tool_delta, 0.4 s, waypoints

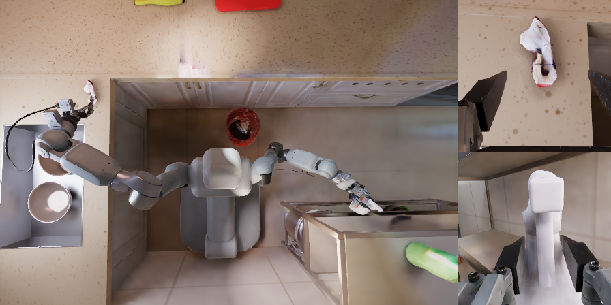R 792 1201 -187, 73 -10 -68, -68 3 -73, 36. L -605 1048 300, -8 71 70, 99 0 12, 75. Camera 1942, 4 100 8, 100 -4 0

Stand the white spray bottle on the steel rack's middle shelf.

R491558529483492498464 L500500500500500500499
